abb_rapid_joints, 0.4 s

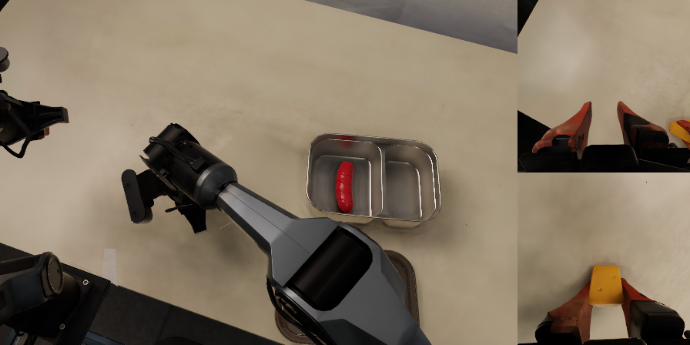R joints 67 140 -117 -5 61 -58, 233 166 23, 16 9 -98, 80 58 18, 33. L joints 33 63 -38 -2 48 4, 205 404 154, 35 19 -92, 46 -89 -1, 38. Camera -9 -38 720, 41 14 -90, 32 -95 0
T_ROB_R: MoveAbsJ [66.8,139.8,-116.7,-5.3,61.5,-58.1], vmax, fine, tool0;
T_ROB_R: g_MoveTo 33.2;
T_ROB_L: MoveAbsJ [32.5,62.7,-37.6,-2.2,47.6,4.0], vmax, fine, tool0;
T_ROB_L: g_MoveTo 37.6;

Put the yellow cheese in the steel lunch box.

T_ROB_R: MoveAbsJ [66.0,135.7,-113.7,-5.6,62.1,-55.2], vmax, fine, tool0;
T_ROB_R: g_MoveTo 0.0;
T_ROB_L: g_MoveTo 38.6;
